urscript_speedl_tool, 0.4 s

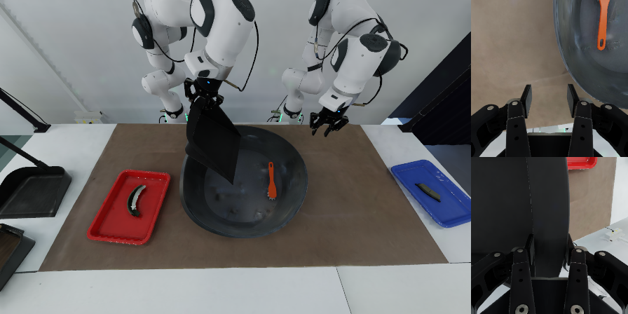R -130 418 522, -44 90 6, -89 -44 14, 40. L 370 523 508, 1 100 0, -99 1 15, 48. Camera 803, 2 81 58, 100 -3 0

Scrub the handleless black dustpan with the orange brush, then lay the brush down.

speedl(in_tool([-0.067, 0.079, 0.070, 0.27, 0.01, -0.02]), a=5) # right
rq_move(255) # right
speedl(in_tool([0.000, 0.000, 0.000, 0.00, 0.00, 0.00]), a=5) # left
rq_move(116) # left
